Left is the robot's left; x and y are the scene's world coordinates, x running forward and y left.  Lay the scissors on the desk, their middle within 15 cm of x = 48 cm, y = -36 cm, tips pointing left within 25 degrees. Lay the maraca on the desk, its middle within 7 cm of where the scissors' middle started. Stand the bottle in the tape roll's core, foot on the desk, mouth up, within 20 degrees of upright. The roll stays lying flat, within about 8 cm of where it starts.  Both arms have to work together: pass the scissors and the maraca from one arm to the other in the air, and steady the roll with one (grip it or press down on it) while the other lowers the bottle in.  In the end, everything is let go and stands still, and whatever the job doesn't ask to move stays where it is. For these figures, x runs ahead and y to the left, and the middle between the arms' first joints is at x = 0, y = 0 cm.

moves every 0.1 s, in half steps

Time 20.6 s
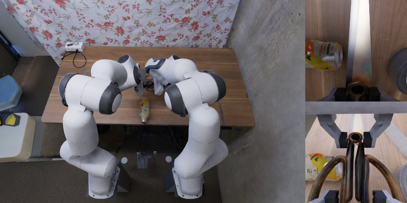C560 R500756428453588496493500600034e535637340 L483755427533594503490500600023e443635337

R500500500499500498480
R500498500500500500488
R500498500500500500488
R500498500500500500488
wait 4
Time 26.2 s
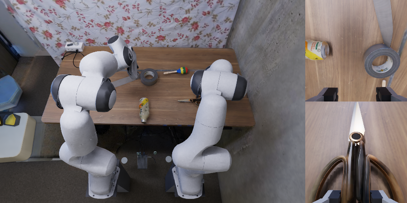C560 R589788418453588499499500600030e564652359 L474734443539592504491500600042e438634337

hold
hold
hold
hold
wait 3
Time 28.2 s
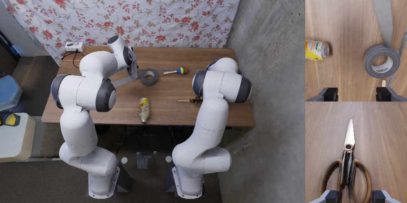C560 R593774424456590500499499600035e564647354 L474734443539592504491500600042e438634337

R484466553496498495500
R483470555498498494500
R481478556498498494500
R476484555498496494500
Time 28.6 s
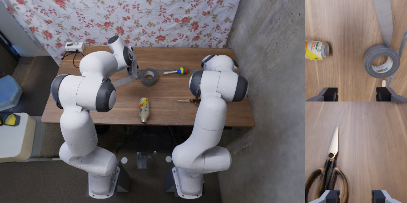C560 R589769436459591499497499600035e562648356 L474734443539592504491500600042e438634337

R474484555498496494540
R472484556498498494540
R472486556498498494527
R473488558498498494505
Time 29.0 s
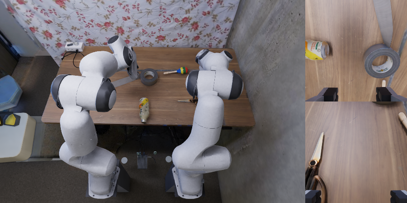C560 R583766448463593499495499600077e559651359 L474734443539592504491500600042e438634337

R473490558498498494500
R474490555498498494500
R472488556498498494500
R473488558498498494500
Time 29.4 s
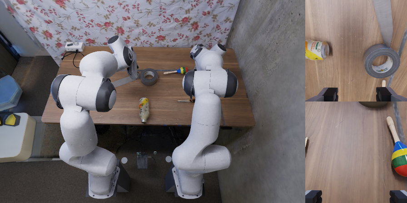C560 R577763460466594498494499600075e557656363 L474734443539592504491500600042e438634337

R474488560498498494500
R475490559498498494500
R475492559498498494500
R475492557500498494500
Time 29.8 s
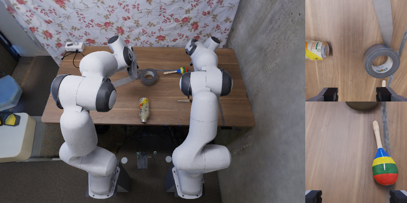C560 R571762472470595498492499600075e555662368 L474734443539592504491500600042e438634337

R485496535
R490498530499498496500
R494498529
R488498539499500496500
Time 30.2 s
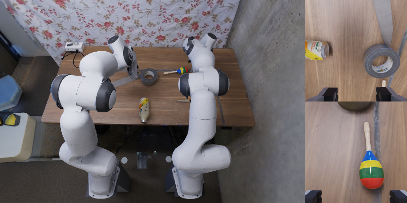C560 R569761479472596498491499600075e555668371 L474734443539592504491500600042e438634337

R491500526
R497502518499500496500
R498502515
R499504517
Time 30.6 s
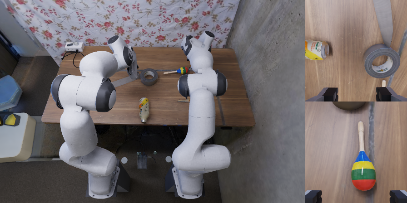C560 R568762483473596498491499600075e555673373 L474734443539592504491500600042e438634337

R498504515498498499500
R500502515
R500502515
R499504513499500496500
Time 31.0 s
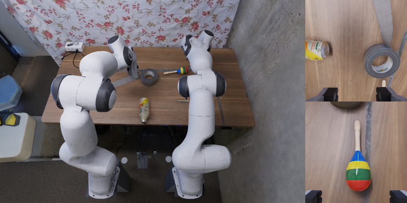C560 R568763486474596498490500600075e556677375 L474734443539592504491500600042e438634337

R500502506
R499496502
R500496500
hold
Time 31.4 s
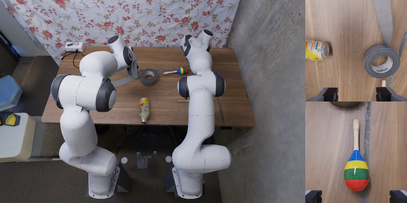C560 R567764487475597498490500600075e556678375 L474734443539592504491500600042e438634337

hold
hold
hold
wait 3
R494524500
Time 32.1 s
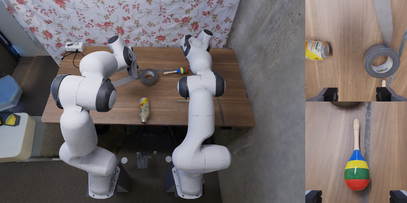C560 R567764486475597497490500600075e556679376 L474734443539592504491500600042e438634337

R489550499
R484568501
R486560502
R490534503501498502500
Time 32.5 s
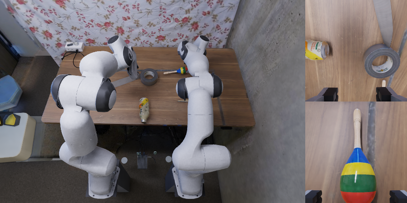C560 R565776486476597497490501599075e555684377 L474734443539592504491500600042e438634337

R493524504
R494526502
R494528500
R494520502
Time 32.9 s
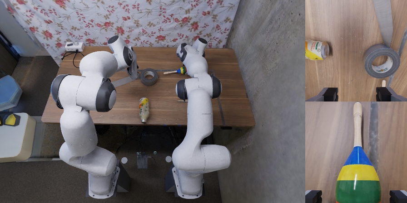C560 R564781486475597496489501599075e555687378 L474734443539592504491500600042e438634337

R495510504
R497510503
R496514501
R496518501
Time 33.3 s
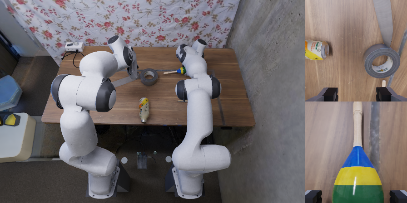C560 R563783486475597496489501599075e555689378 L474734443539592504491500600042e438634337

R496516501
R497508503
R499502502502500501472
R499498502502500501472
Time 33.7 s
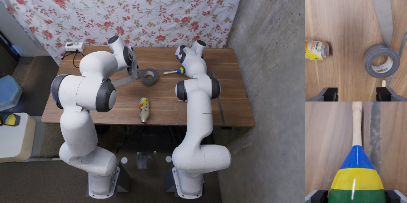C560 R563785486475597496489501599058e555690379 L474734443539592504491500600042e438634337

R498500501501500502485
R498500501501500502493
R500500500501500502493
R500500500500500500493
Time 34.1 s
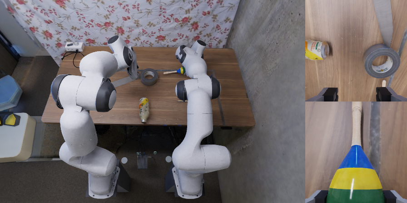C560 R562785486475597497489501599054e555690379 L474734443539592504491500600042e438634337

hold
hold
hold
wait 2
R501474498
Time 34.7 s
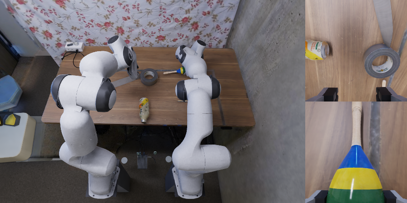C560 R562784486475597497489501599054e555688378 L474734443539592504491500600042e438634337

R500446494
R498414486
R494404479
R488418472
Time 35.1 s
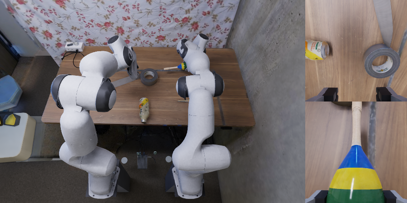C560 R562768484475597497489500599054e554676375 L474734443539592504491500600042e438634337

R483430470
R475446465
R473452464500502500490
R467462458
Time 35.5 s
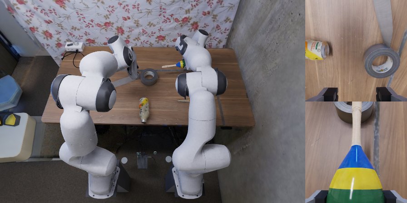C560 R556756477474597496489501599054e551663368 L474734443539592504491500600042e438634337

R466468454
R461476451502502499504
R459482452
R456490450500500500490
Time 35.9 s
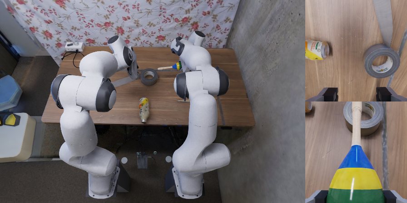C560 R548751468475597497490500600054e547653361 L474734443539592504491500600042e438634337

R456494450
R455496453
R455496453502502499504
R450496456
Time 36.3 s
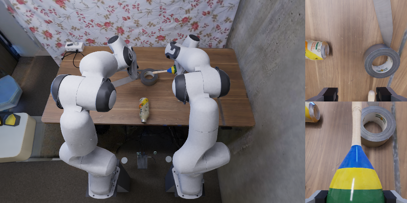C560 R538751458474597497490500600054e545646354 L474734443539592504491500600042e438634337

R450496458502502499490
R447498461
R448498463
R443496469500500500504
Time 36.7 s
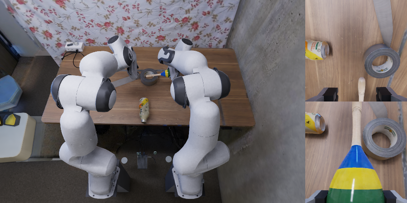C560 R527750450474597497491500600054e542642349 L474734443539592504491500600042e438634337

R443496475
R467498487500502500490
R471500492
R472498496
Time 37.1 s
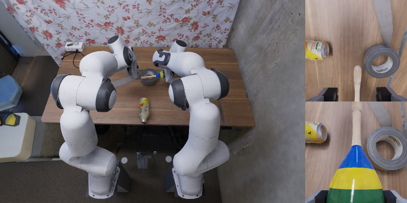C560 R519750447474597497491500600054e540640347 L474734443539592504491500600042e438634337

R461496495500500500504
R472498496
R485500500500500500490
R488500501
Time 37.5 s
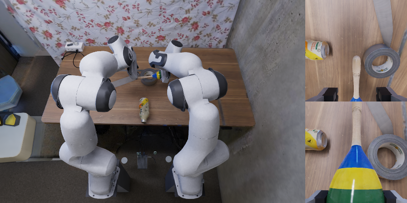C560 R513750447475597497491500600054e539640346 L474734443539592504491500600042e438634337

R482500501
R482500501500502500504
R486500502
R487500504500500500490
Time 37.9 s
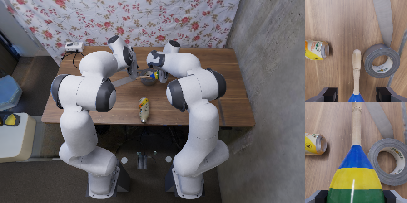C560 R510750446474597498491500600054e538640346 L474734443539592504491500600042e438634337

R487500504
R490502503
R497500503500500500504
hold
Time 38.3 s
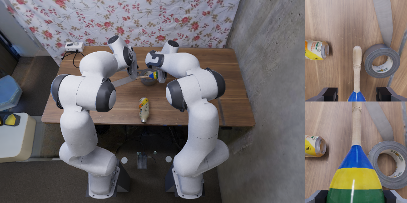C560 R508750447474597497491500600054e537641346 L474734443539592504491500600042e438634337

R501500502500500500490
hold
hold
R501500502500500500504
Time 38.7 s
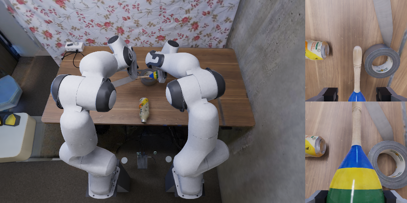C560 R508750447474597497491500600054e537641346 L474734443539592504491500600042e438634337

hold
R501500502500500500490
hold
hold
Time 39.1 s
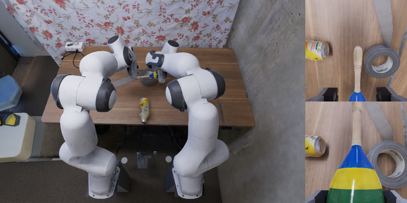C560 R508750447474597498491500600054e537641346 L474734443539592504491500600042e438634337

R500500500500500500504
hold
R499500498500500500490 L509522502
L518544503501502502500
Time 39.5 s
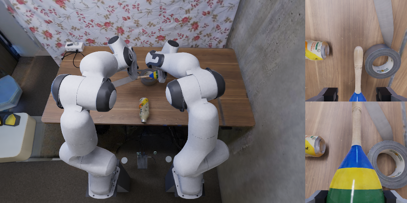C560 R508750447474597498491500600054e537641346 L475736443539592503491500600042e439635338

L524560505
R500500500500500500504 L523552506
L514532504502502499500
R500500500500500500490 L509526502
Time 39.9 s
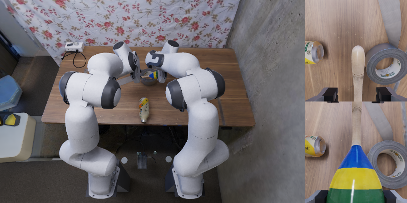C560 R508750447474597497491500600054e537641346 L479746444538593503493500600042e442638343

L511524501
L511524501
R500500500500500500504 L509518504
L505510503
